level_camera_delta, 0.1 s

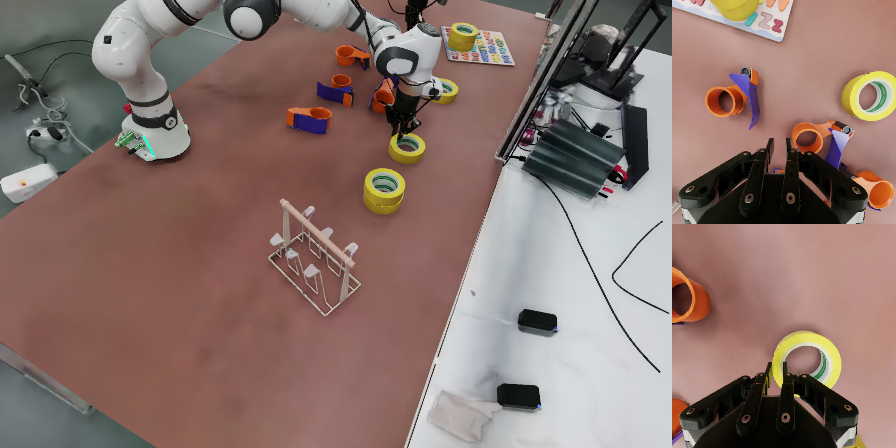R 259 826 997, -2 100 1, 71 2 -70, 21. L 343 739 1501, -1 100 1, 25 1 -97, 24. Camera 873, 5 80 60, 100 -6 0

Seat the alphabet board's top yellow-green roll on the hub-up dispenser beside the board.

R505490502501500499479 L558488558499495500506
